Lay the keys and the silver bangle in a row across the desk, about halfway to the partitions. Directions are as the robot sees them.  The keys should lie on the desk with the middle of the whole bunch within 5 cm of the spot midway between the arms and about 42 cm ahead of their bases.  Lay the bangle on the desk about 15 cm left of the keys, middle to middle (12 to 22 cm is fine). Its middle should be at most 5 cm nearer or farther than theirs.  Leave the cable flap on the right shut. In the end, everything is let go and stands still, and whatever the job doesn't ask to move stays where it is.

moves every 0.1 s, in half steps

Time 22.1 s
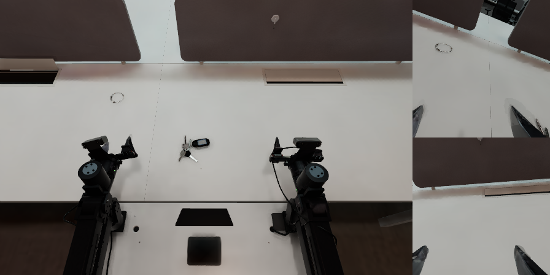C560 R570676353494514599600509505088 L423680354501522598594467506088

R487500502497492495477 L493500517493500502500
R474500503494486492477 L487500532487502502500
R448492506489470482486 L477486566479504507500
R429486509487460473500 L471476592473508509500
R414488510484450468500 L464480610468508511500
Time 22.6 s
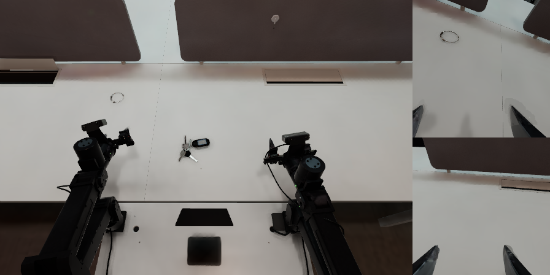C560 R560678354478527594597499523066 L417682366501544590595471513088

R411492512485448466500 L459488613463508512500
R411494512484448468500 L458500611459508511500
R411496512482448468500 L459508607455508512500
R412500510482448468500 L460518603451510511500
R412508508480448467500 L459524598451508511500
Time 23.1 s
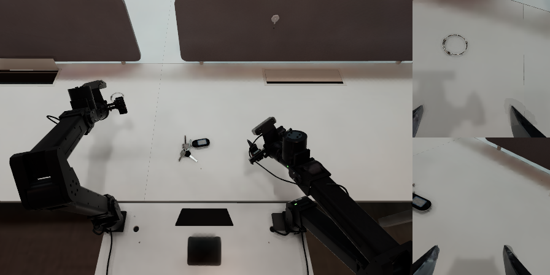C560 R540678357453551572577484561066 L407683394502572570597483515088

R413512506480446467500 L458534594449506512500
R413514504480446467500 L459538592449506512500
R416520503478446467500 L463540577454506509500
R418524501478446467500 L470538560458506509500
R421528500476446468500 L481528538469504508500
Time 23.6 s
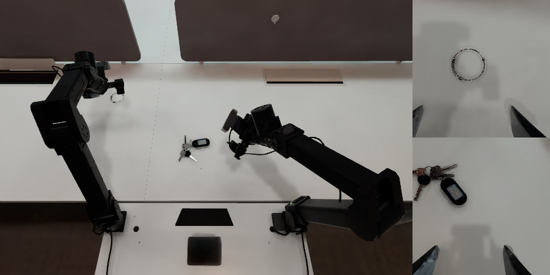C560 R520683360447575539541482589066 L398692415498591542599495515088

R421530498476446468500 L488520521476504505500
R424536497476446468500 L495510509485502502500
R428540496476446468500 L496506505491502502500
R442538493477452472500
R451534490480458475500 L499496498
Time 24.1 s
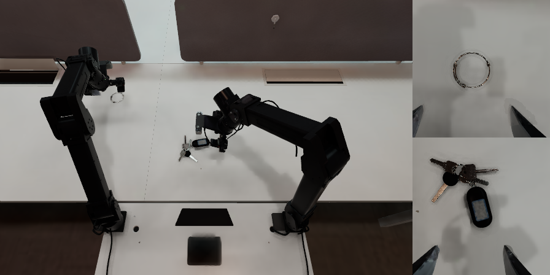C560 R503692363459591506501494600066 L397695418497594534599498514088

R468524489484468483500 L499494496
R478518489489476488500 L499494498
R490508491492486493500 L499494498
R492504491493490496500 L499494498
R496500493496494499500 L499494498
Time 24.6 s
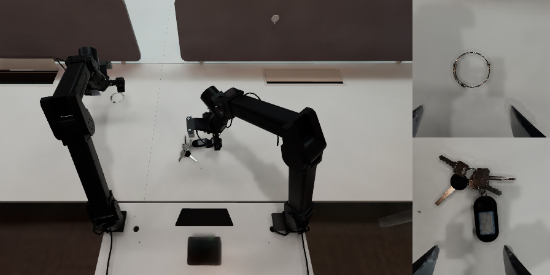C560 R499696362466594495488501599066 L397695418497594533599498514088

R498498493 L499494498
R498496491 L501494498
R500496492 L500496500
R500496492 L500496500
R500496494 L500496500
R500496494 L501496498
R500496494
R500494494
R500496494
R500496494
R500496494
R500496494
R500496494
R500496494
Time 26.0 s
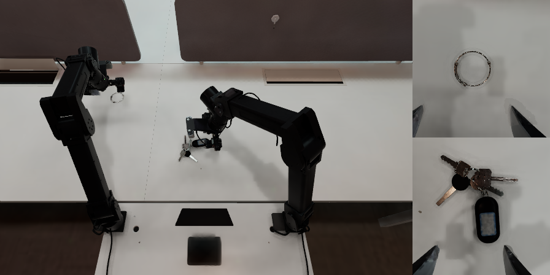C560 R498696362466594494487501599066 L397694418497594533599498514088

R495504503498496499500 L500510506
R492514512498494499500 L499522512
R483540522500490500500 L498550522
R478562527498488499500 L497574532
R477560522500490500500 L499574531
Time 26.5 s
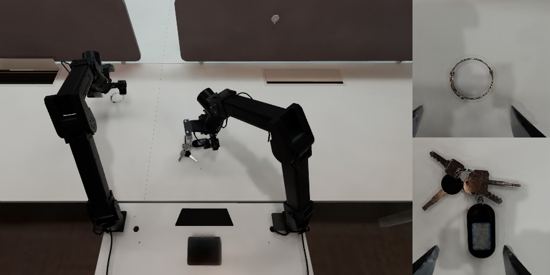C560 R496704365468594490481503598066 L396703421497595533599499514088

R479550515501494502500 L499562527
R481532507 L498540522
R484528504 L499532516
R489520501 L499520512
R494516500 L499516510
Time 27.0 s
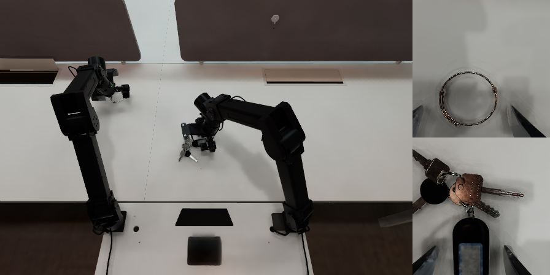C560 R493710366467594491478502598066 L396711424497594533599499513088

R496510501 L500510508
R496506499 L500508506
R498504499 L501506504
R498504499 L501506504
R498504499 L501506504
R498504499 L501506504
R498504499 L501508504
R498504499 L501508504
L501508504
